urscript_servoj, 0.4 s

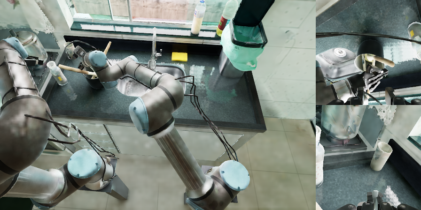R joints 134 -33 56 -165 -87 157, 607 495 153, 53 58 -62, 84 -47 28, 7. L joints 132 -94 104 -109 -134 66, 398 579 354, 55 -44 -71, 52 85 -13, 36. Camera -167 6 968, 52 2 -85, 7 -100 2
servoj([2.3412, -0.5727, 0.9784, -2.8809, -1.5232, 2.7407]) # right
rq_move(233) # right
servoj([2.2956, -1.6493, 1.8069, -1.8959, -2.3391, 1.1505]) # left
rq_move(151) # left

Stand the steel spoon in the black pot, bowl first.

servoj([2.3418, -0.5727, 0.9797, -2.8842, -1.5244, 2.7407]) # right
rq_move(173) # right
rq_move(149) # left
